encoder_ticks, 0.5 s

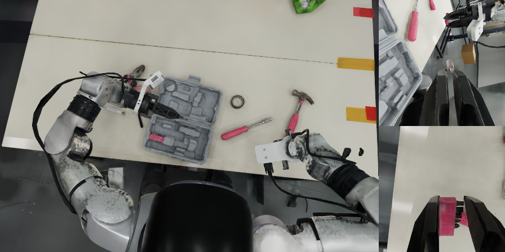R joints -105 -91 130 -25 15 12 42, 209 -222 68, 7 9 -99, 95 31 9, 23. L joints -57 55 -42 21 -82 73 -57, 248 66 154, -13 -93 -35, -33 -29 90, 4. Camera 96 16 755, 21 2 -98, 14 -99 1
853,1017,3522,1766,2223,2190,2528,23,1403,2676,1566,2287,1111,2875,1395,4

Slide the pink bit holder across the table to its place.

922,1020,3519,1913,2394,2223,2501,0,1403,2676,1566,2287,1111,2875,1395,0
